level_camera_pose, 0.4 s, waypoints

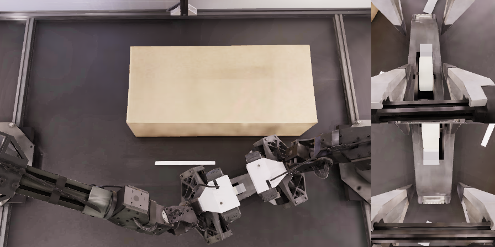R 165 765 95, -41 90 -16, -37 0 93, 60. L 88 747 58, 65 71 27, 38 0 -93, 45. Camera 815, -1 96 28, 100 1 0
R541691274459590484463500593060 L522687265565571527538500407045

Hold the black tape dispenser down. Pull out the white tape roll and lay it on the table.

L522686265565571527538500408044
